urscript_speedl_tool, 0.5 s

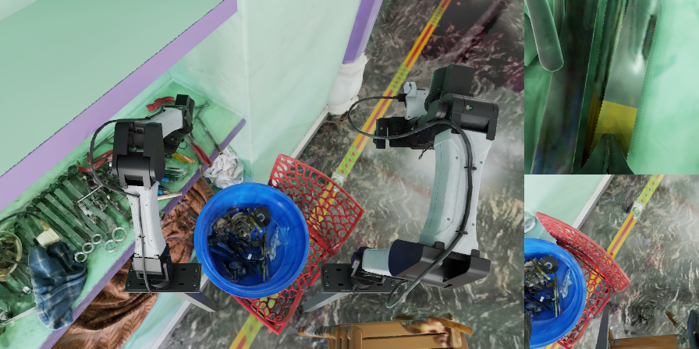R 331 562 419, 0 88 47, 100 1 -1, 98. L -343 847 592, -58 80 16, 30 3 95, 0. Camera 868, 1 87 49, 100 -1 0

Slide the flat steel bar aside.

speedl(in_tool([0.000, 0.000, 0.000, 0.00, 0.00, 0.00]), a=5) # right
rq_move(0) # right
speedl(in_tool([0.002, -0.001, -0.016, 0.00, 0.00, 0.03]), a=5) # left
rq_move(151) # left
